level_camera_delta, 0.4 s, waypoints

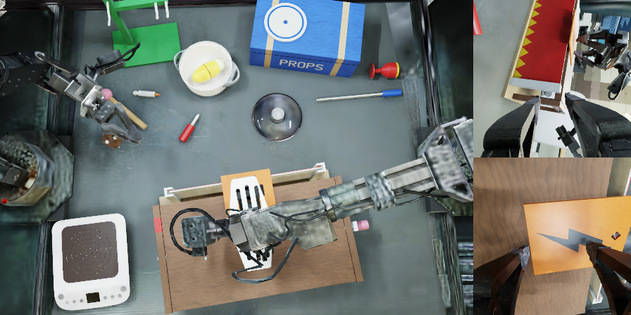R 23 809 58, -2 99 13, -15 -13 98, 63. L -205 816 215, 80 30 -51, 26 -95 -15, 27. Camera 949, -1 98 21, 100 1 0

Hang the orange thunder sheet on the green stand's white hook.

R498495515502502500501 L500500500500500500499
